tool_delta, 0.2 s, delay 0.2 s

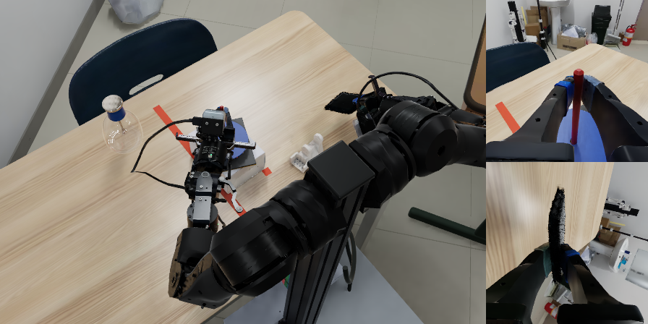R 276 1048 799, -55 59 59, -40 -81 43, 2. L -43 938 696, 15 6 99, 99 0 -15, 6. Camera 1150, 0 86 52, 100 0 0

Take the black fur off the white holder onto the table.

R500450534503495504498 L492504502499501500494
